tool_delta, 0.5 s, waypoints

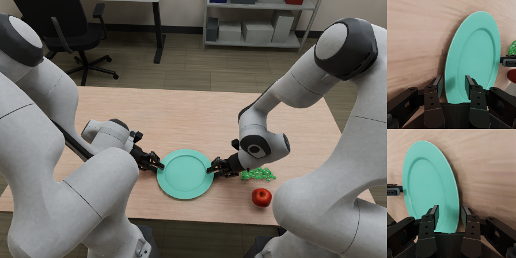R 96 849 496, -70 71 6, 71 71 -5, 36. L -141 849 517, 71 70 -6, 70 -71 -6, 36. Camera 880, 1 75 66, 100 -1 0

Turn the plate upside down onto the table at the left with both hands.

R500500500501500500477 L500500500501501501477
